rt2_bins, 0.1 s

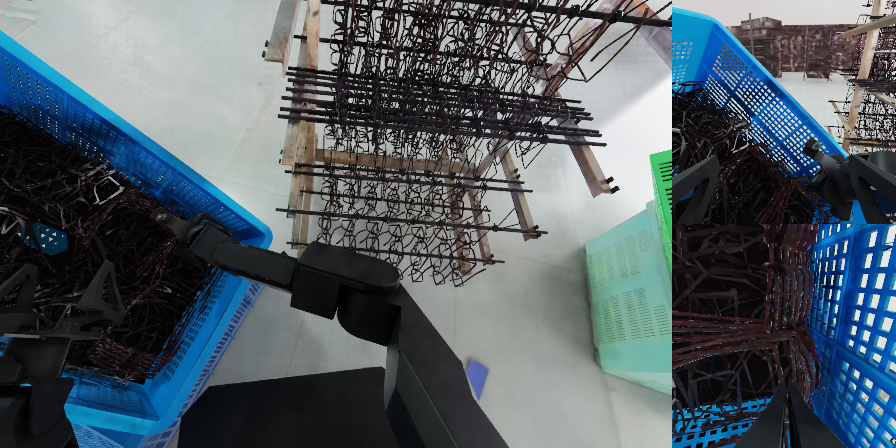R 517 224 516, 50 50 -71, 81 -57 16, 2. L 361 297 733, 100 -4 2, -4 -100 1, 99. Camera 197 -37 1137, 46 -12 -88, -11 -99 8

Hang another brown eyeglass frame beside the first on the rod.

0 124 124 140 126 125 129 255 128 128 128 128 128 128 2
